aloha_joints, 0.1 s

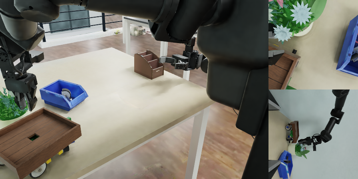R joints -18 -44 48 -80 -54 -31 67, 360 -100 166, 0 99 14, 100 1 -1, 97. L joints 55 114 29 -88 54 40 -37, 438 517 131, 12 0 -99, -73 -68 -8, 26. Camera -322 627 551, 69 -54 -47, -62 -79 0
[0.951, 1.982, 0.498, -1.530, 0.944, 0.693, -0.640, 0.24, -0.315, -0.775, 0.846, -1.401, -0.949, -0.541, 1.171, 0.91]

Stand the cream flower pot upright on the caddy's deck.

[1.016, 2.047, 0.537, -1.468, 1.004, 0.722, -0.611, 0.23, -0.315, -0.775, 0.846, -1.401, -0.949, -0.541, 1.171, 0.91]
